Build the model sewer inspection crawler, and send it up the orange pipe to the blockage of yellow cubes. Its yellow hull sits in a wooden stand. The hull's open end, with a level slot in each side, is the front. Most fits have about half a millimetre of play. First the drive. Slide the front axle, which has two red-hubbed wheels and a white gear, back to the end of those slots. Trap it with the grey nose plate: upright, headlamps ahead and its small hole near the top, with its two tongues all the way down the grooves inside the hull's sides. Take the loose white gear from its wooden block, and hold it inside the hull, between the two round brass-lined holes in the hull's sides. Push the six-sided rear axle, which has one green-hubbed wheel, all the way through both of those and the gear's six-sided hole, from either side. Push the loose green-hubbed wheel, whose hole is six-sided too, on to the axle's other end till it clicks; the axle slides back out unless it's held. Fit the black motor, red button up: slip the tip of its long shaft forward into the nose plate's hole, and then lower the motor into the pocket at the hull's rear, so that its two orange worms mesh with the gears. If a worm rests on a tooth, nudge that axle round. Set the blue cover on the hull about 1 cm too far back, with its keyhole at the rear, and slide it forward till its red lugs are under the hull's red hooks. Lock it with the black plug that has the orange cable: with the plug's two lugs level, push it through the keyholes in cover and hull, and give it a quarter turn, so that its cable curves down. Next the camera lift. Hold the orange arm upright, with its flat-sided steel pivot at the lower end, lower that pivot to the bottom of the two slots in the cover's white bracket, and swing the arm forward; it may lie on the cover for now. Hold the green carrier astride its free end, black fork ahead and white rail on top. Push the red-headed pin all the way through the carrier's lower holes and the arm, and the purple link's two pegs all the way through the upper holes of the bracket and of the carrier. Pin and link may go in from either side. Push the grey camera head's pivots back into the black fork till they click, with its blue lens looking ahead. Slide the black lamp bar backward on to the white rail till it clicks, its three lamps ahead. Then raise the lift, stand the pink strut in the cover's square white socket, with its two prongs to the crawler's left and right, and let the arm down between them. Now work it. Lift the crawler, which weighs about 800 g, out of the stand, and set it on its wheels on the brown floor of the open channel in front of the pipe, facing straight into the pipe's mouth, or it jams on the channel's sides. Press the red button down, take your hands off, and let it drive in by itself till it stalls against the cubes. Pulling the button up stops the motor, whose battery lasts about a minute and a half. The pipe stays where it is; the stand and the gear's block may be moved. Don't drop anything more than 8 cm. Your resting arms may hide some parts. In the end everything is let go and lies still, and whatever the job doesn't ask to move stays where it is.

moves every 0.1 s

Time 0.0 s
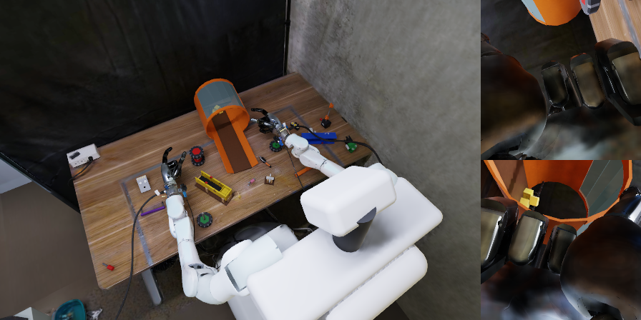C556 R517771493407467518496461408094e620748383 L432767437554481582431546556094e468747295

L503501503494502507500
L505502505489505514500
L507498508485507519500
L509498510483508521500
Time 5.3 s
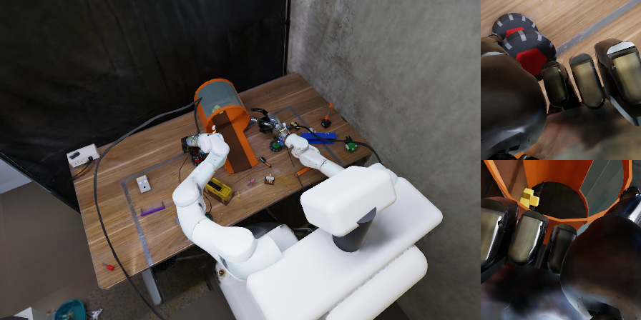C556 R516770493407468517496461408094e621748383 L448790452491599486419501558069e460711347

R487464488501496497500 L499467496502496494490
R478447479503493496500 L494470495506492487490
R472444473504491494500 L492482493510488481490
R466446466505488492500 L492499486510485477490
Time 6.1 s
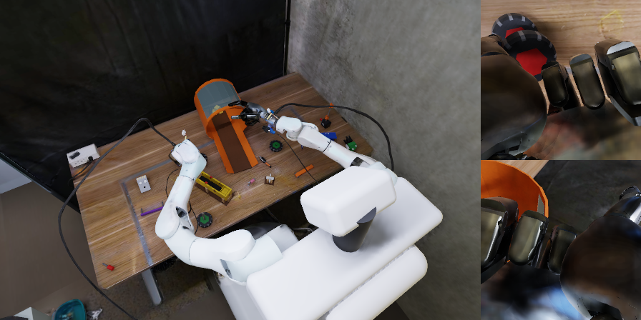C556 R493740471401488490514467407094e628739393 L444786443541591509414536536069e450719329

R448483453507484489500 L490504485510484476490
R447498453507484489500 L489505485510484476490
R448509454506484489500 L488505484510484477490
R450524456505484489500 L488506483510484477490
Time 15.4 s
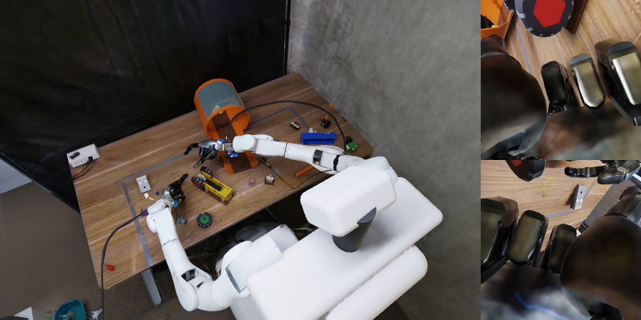C556 R447775429422527444549471417094e593733404 L434788415565522573456589512066e465745289

L458476507484496522500
L463481505483497523500
L465485505482498522500
L472489505486498517500
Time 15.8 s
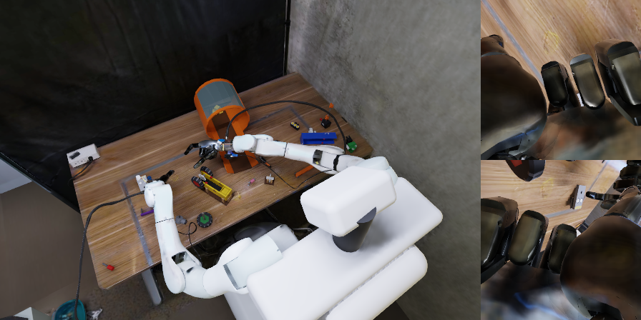C556 R447775429422527444549471417094e593733404 L417782416549557567431572489066e455737299

L480492506490499513500
L483499502490499511500e472468510
L477499499489498513500
L467500499486497518500
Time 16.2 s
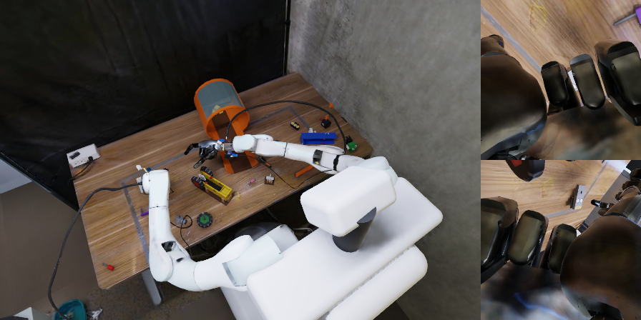C556 R447775429422527444549471417094e593733404 L409782417535573559421557477066e447726306

L462502501482497521500
L458505500480496523500
L457506501480496523500
L463511502482497521500
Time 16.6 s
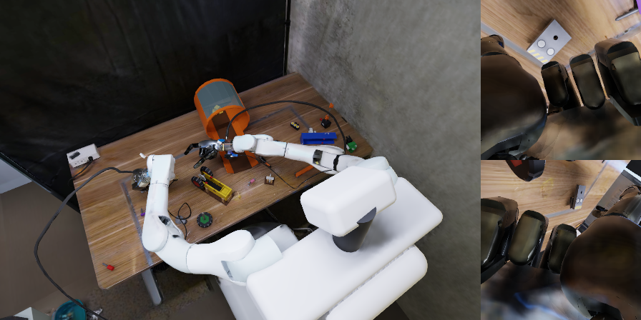C556 R447775429422527444549471417094e593733404 L393784417506592539410522461066e444714322

L468514502484498518500
L477522502488498513500
L484527503491498508500
L493519501495499504500
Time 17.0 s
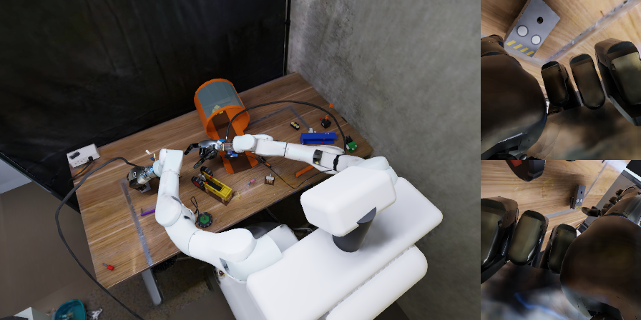C556 R447775429422527444549471417094e593733404 L385793418490596525409501458066e451712337

L497506498
L497499498
hold
hold
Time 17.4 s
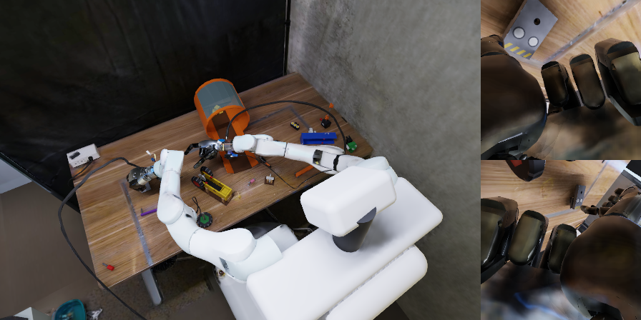C556 R447775429422527444549471417094e593733404 L384793418489597524410500457066e452712339

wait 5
L499509502
L498516504
L499518503
L498515502
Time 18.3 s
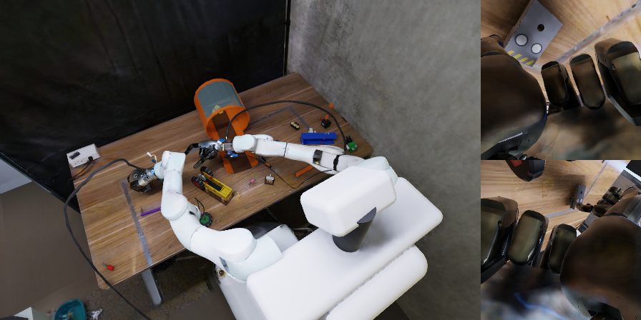C556 R447775429422527444549471417094e593733404 L383798419489596524409500458066e455713341

L498510501
L499508501
L499507502
L500508502
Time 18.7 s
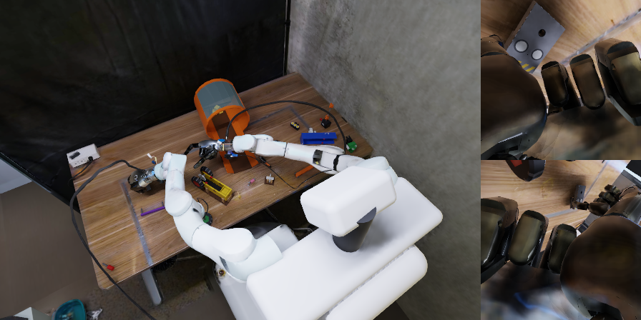C556 R447775429422527444549471417094e593733404 L382802420489597524410500457066e458713344

L500508502
L499508501
L499505501
L500502500500500499460
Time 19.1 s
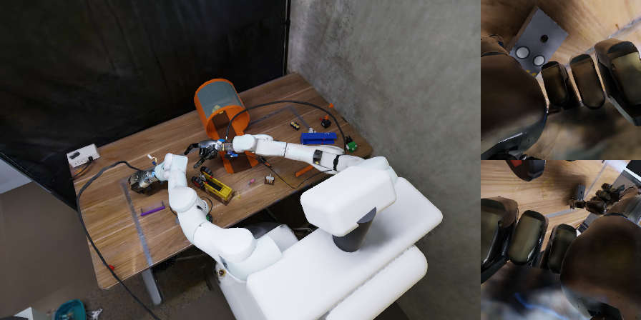C556 R447775429422527444549471417094e593733404 L382804420489597524410500457066e461713347

L500500500500500499460
L500500500500500500460
L500500500500500500460
L500500500500500500460
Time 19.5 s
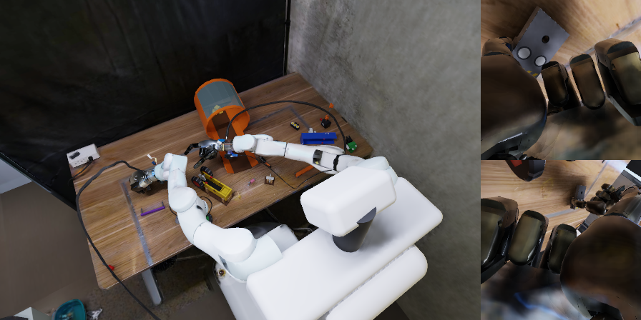C556 R447775429422527444549471417094e593733404 L382804420490597524409501458046e460712346

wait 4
R510489506 L505481500500500498490
R519477511 L509462500500500497490
R530466520 L529457505503503488490
R535462523 L553465510506506479490
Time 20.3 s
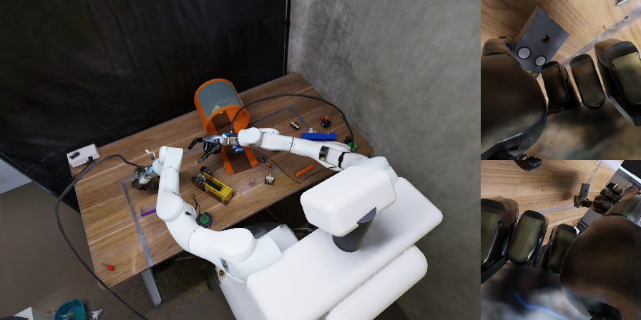C556 R455766432422527444549471418094e600731407 L391794419503597524410513459046e450709338

R537460525 L562470509507507476490
R538460525 L562471507506507476490
R535462523 L556469505505507478490
R532464522 L557471505504506477490
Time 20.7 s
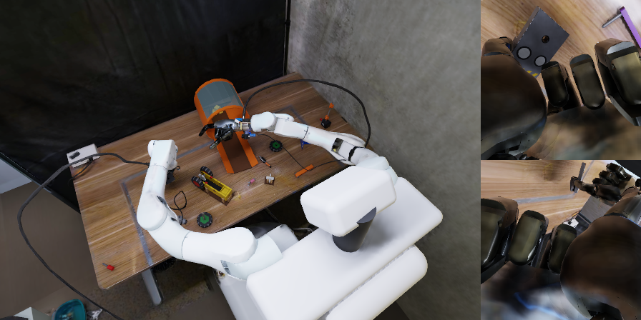C556 R467752439422527444549471418094e611726411 L415785421536588529417545468046e441700330

R527470518 L559474505504506477490
R524474517 L560475504505506476490
R514485510 L561476503505506476490
R506494506 L561475504505505475490e493485491
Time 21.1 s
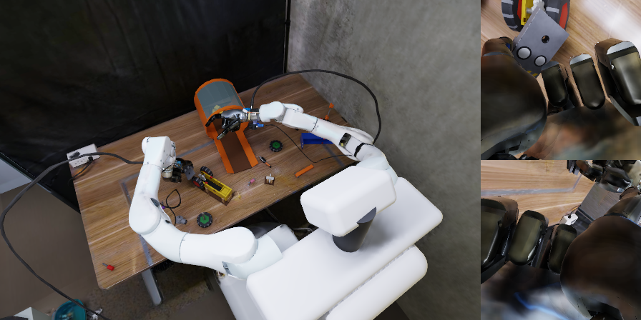C556 R475742444422527444549472417094e617722413 L445775423571564529440577478046e437695325

R502500501 L563476505505506475490e494485493
L558478503504506477490
L561479502504506476490
L564480503505505474490
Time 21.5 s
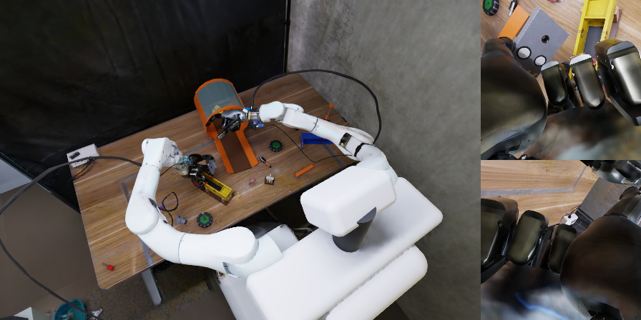C556 R475743445422527444549471417094e617722413 L471766424591533525469594488046e436693324

L560482502504505476490e501504499
L556484502504505478490e502504502
L546487501503504482490
L541489501502504484490
